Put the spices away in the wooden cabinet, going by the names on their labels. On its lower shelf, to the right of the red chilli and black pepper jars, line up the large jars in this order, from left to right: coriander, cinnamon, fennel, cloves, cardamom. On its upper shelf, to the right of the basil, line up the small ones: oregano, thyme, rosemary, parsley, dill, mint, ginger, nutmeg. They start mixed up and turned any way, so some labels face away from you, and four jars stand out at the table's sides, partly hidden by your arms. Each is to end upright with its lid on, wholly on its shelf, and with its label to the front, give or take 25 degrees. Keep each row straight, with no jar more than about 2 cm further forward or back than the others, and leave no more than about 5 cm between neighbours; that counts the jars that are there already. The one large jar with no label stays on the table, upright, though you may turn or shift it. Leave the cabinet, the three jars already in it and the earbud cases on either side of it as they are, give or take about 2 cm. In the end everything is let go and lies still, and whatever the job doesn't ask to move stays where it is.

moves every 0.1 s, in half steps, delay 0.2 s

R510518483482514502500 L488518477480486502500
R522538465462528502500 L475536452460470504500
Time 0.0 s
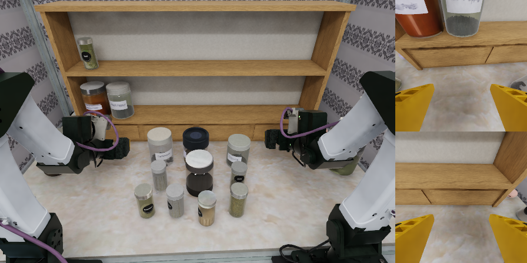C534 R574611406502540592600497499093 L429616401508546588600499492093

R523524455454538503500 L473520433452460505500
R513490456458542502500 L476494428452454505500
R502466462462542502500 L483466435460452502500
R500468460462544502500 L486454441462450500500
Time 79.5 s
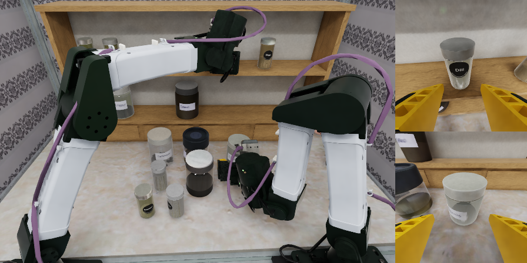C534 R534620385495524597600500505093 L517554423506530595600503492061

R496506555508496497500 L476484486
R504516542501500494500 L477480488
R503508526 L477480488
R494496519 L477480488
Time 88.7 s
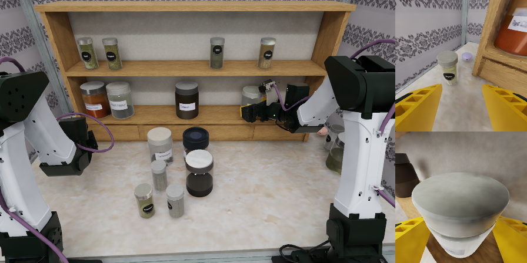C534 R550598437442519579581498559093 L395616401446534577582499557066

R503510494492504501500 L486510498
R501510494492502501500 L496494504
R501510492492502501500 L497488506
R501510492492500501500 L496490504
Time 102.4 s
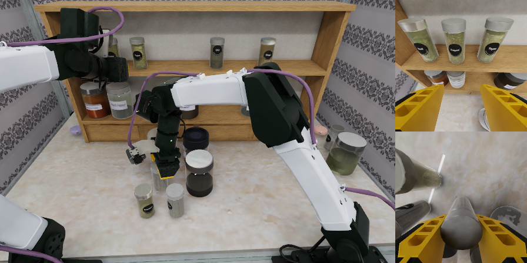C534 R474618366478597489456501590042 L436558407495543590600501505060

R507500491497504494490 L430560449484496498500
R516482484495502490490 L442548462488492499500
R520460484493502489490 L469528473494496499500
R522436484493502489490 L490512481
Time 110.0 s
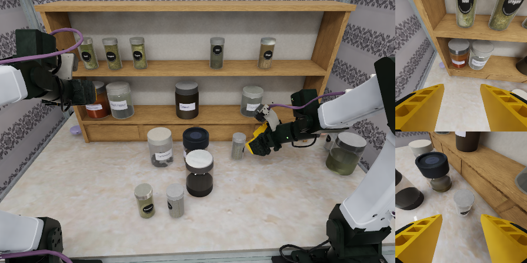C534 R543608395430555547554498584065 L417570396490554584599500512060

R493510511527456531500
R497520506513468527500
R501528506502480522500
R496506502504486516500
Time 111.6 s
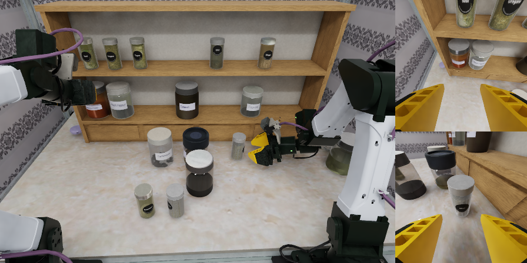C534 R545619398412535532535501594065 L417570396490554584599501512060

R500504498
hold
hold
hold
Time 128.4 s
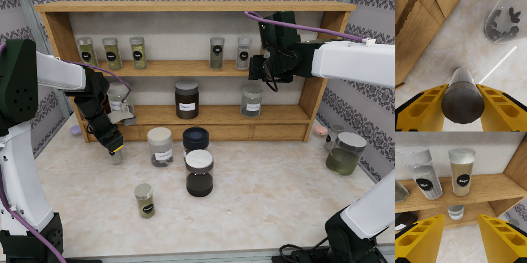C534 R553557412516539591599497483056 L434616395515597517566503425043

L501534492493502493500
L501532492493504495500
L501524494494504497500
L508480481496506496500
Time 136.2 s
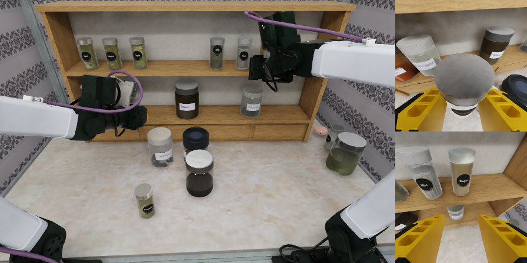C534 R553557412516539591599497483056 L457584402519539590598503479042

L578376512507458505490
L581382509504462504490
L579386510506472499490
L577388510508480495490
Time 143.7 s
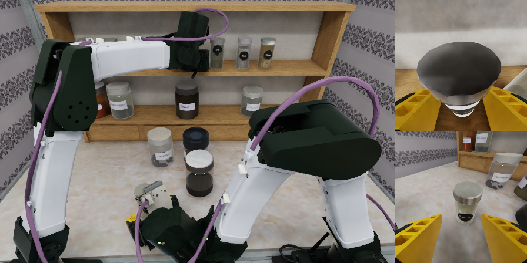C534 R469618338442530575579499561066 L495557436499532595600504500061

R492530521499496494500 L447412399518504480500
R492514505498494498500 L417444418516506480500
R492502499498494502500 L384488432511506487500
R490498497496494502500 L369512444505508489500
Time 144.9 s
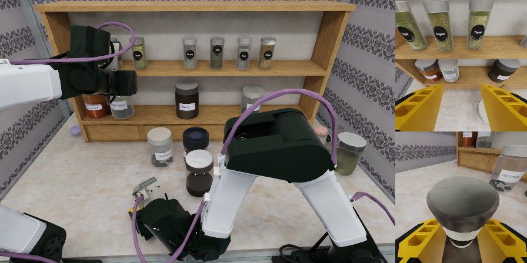C534 R464625348441529576578497562043 L446563403499540591600501501061

R524422518498506480490 L393566443470504497500
R527378541498512484490 L404552450477500496500
R526338574500522496490 L425530460487496495500
R525320600502530504490 L438518468494492497500
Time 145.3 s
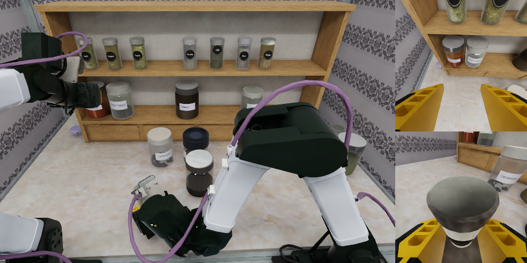C534 R466622348444535575578491562043 L418573394492556583600502509061

R534330607502532502490 L472512479
R543346604502532498490 L496508484
R545372602499532490490 L511506489502506498500
R543384600499532488490 L513506491502506498500
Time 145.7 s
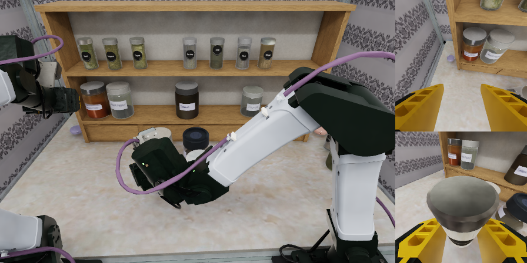C534 R467597364453533582586493551043 L406575391486559579599502516061

R545376600499532490490 L511506491502506498500
R549368599499534492490 L511506491
R551362597499534494490 L509502491
R549368597499536494490 L505496493
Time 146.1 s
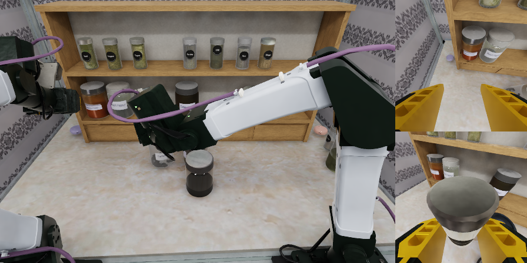C534 R470579382467535587592491539043 L407576390488560579599501515061

R542386592499534494490 L502490498
R535402587500530496490 L500494500
R522426578502522500490
R514440575505516506490
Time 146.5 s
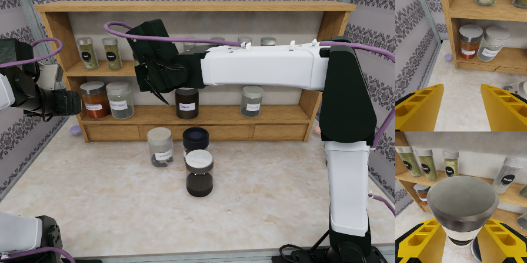C534 R473553400478532592597495525043 L408576389489560580599500513061

R511480565502514504490
R508510559502512500490
R508518533500508498490
R503508514
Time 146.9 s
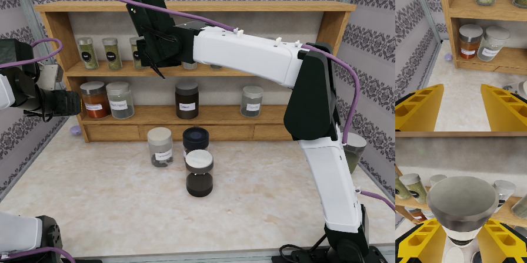C534 R475545413485529594599498516043 L408576389490560580599500513061

R502486500
R504476496
R504476496
R504476496
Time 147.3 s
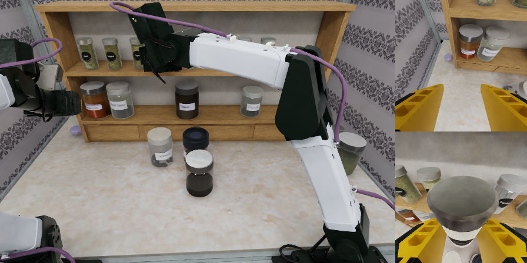C534 R475550417487531594599496515043 L408576389490560580599500513061

R504476496
R504480496
R506486497
R506490497
R506490499
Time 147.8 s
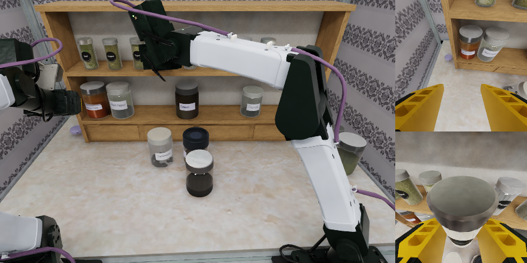C534 R475548417487530594599497515043 L408576389489559580599500513061

R506492499
R506492499
R504494498
R502494498
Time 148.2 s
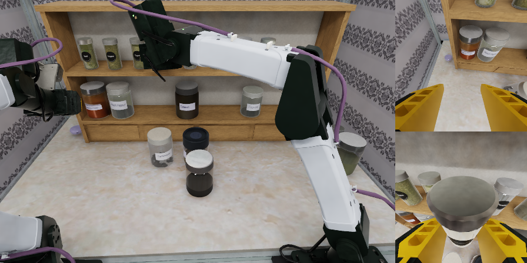C534 R475548417488530595599497514043 L408576389489559580599500513061

R502494498
R502494500
R502494500
R502494498
R502494498
R502496498
R502494498
R502496498
R502496498
R501500526500496502490
R500504552502494504490
R493520567502494504490
R490542579
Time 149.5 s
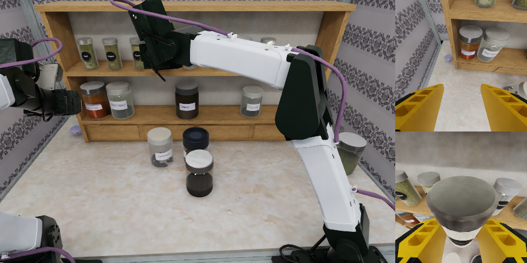C534 R476547417488530595599497514043 L408576389489559580599500513061

R480576577498496496490
R467606568491494491490
R462608558489492487490
R468594554489492489490
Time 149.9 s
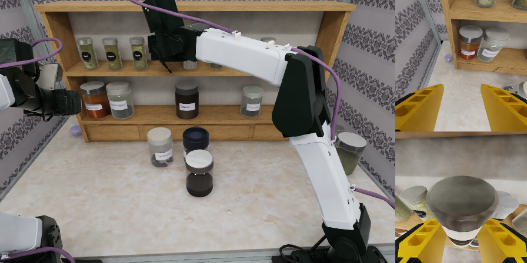C534 R479546426489527596599500511043 L408576389489559580599500513061

R473570547491494493490
R478556541493494495490
R480550534495496494490
R477556531493496493490
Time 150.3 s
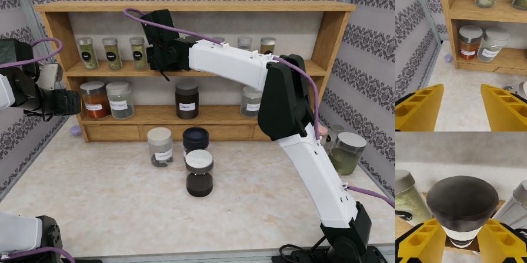C534 R476554433489529595599498512043 L408576389489559580599500513061

R481550526495496494490
R486546520495496494490
R488548517493496493490
R488550517493496493490
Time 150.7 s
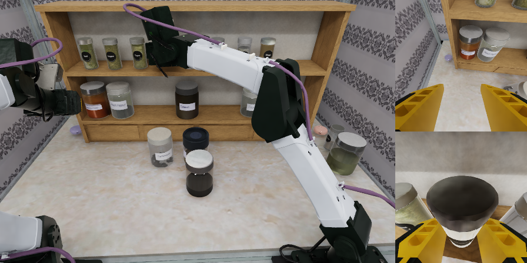C534 R475551435488527596599500512043 L408576389489559580599500513061

R488550517493496493490
R488552517493496493490
R488552517493496493517
R488552517493496493517
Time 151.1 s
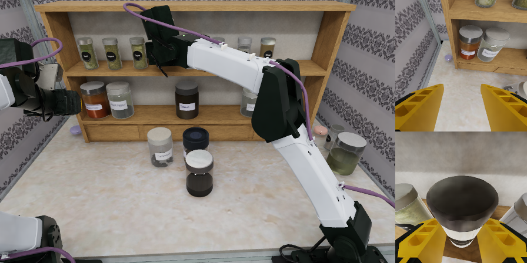C534 R476551435488526596599500512043 L408576389489559580599500513061

R488550515493496493516
R487546513493496493500
R489536507495496494500
R492518501
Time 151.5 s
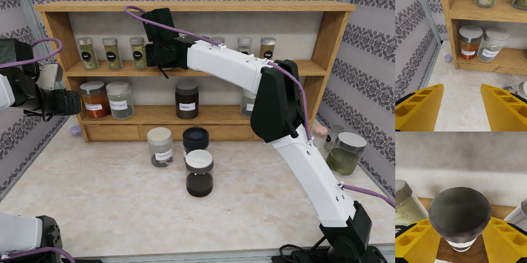C534 R476553436488527595599499513058 L408576389489559580599500513061

R498500498
R502494498
R502494498
R502496498
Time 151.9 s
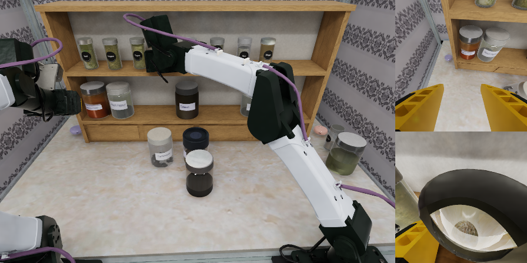C534 R474557437487530595599497515058 L408576389489559580599500513061

R502494498
R502494498
R502494498
R502494498
R502494498
R502496498
R502496498
R502496498
R502496498
R502496498
R502496498
R507478489503502506500
R510460481507504509500
R513452472507504509500
R518438464509504511500
R523430453509506513500
R522426441509506513500
R526422419508506515500
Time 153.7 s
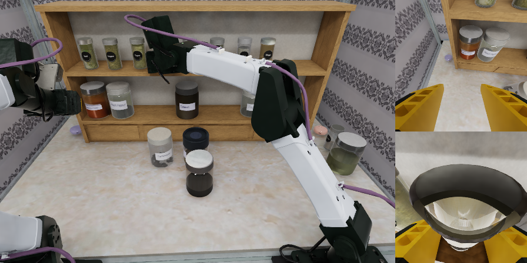C534 R475558436488530594599496514058 L408576389489559580599500513061

R528422401506504515500
R560442407501504514500 L503508490496476498532
R592458424498504514500 L506518479490454497532
R635482443491508509500 L552524478487450493516
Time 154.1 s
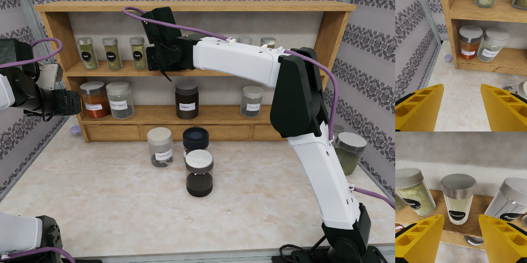C534 R479552424488530595599496514058 L408576389489559580599501514068

R656494457489510507500 L588528477487450491500
R667504464487510507500 L616532476483458490500
R667512460485510506500 L627536480481462490500
R658518455482506504500 L627534482481466490500
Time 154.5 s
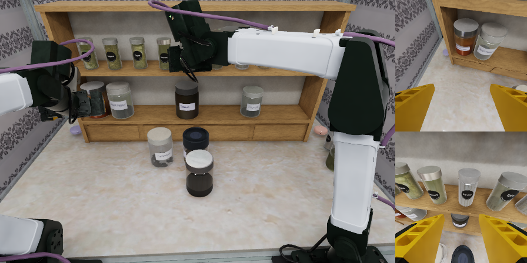C534 R499550414491535593599496511058 L422579388480563575596499526092

R654524451480504502500 L629532482479468492500
R652530450478502500500 L630534478477470494500
R650534450478500498500 L630536476475472497500
R648534450478498498500 L628540472474474499500
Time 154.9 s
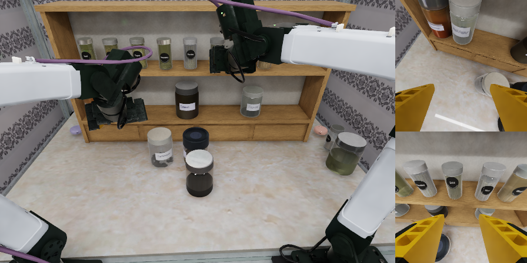C534 R526551409496541591600499504058 L449586388480573566595497532092

R644534451479496496500 L624540471472476501500
R630538458479498496500 L616536474474480505500
R613542466479500496500 L612532476475484507500
R588538479484504498500 L592528474477488507500
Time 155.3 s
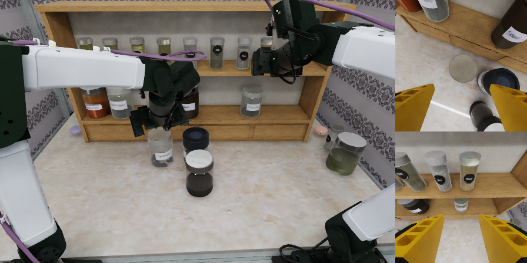C534 R554553404502547588600500497058 L476593388481580556592495538092

R573536486486510499500 L574528474479490508500
R539526486490504499500 L555526470479492510500
R515518486494500501500 L549524473479492510500
R499516486496496500500 L540530476481496512500
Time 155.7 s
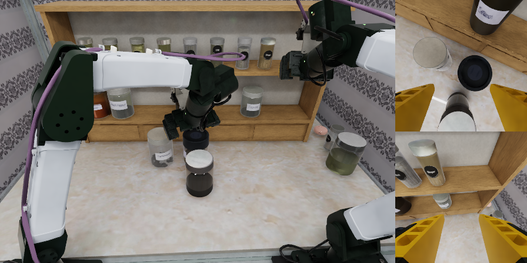C534 R572556402510552585599499489058 L496596389482584551590494542092

R497514486 L532536478483500514500
R499510486 L509532475486500516500
R499506488 L495522474488500515500
R499506490 L487514473488500515500
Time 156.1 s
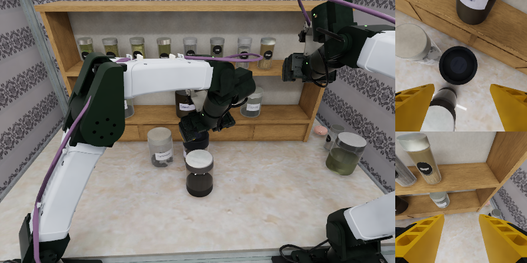C534 R573557402511553584599498489058 L506599390483586548590493544092

R499506494 L485510475490500515500
R500506496 L488510477490500515500
R502506498 L488512477490502515500
L486512479491502513500
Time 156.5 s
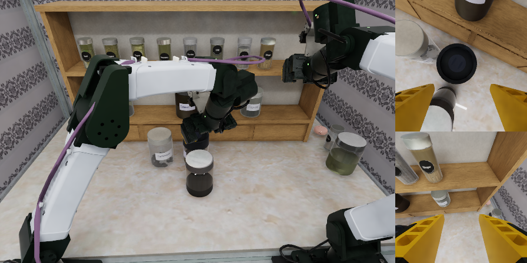C534 R572557401509553584599499490058 L506600389482586548590494544092

L484510482491500513500
L485506488493500511500
L487504491495500507500
L494502497
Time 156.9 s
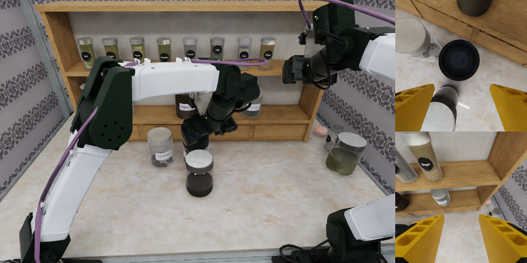C534 R572558400509554584600499490058 L506601387479587545590499544092

hold
hold
hold
hold
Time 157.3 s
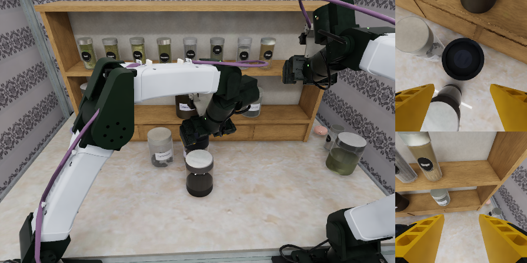C534 R573558400509554584599499490058 L505602386477587544590502544092

L506512517504502496500
L512526535507504491500
L508536541507504491500
L504540542505502493500
L500534542505502493500
L500534538505502493500
L500540534
